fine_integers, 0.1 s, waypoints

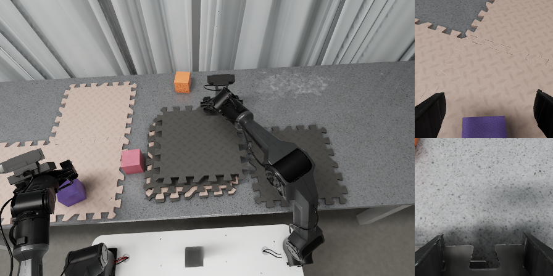R 485 -110 71, 60 -2 -80, -2 -100 0, 72. L 220 395 152, 72 29 -63, 37 -93 0, 87. Camera -104 -34 795, 52 -2 -85, -7 -100 -2
48511,-10960,7072,29719,-313,9867,7153,21956,39470,15245,-26493,-5152,-12640,8653

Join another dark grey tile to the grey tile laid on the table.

49834,-14794,7347,29810,-22,9822,6080,21930,39455,15317,-26619,-5103,-12594,8752
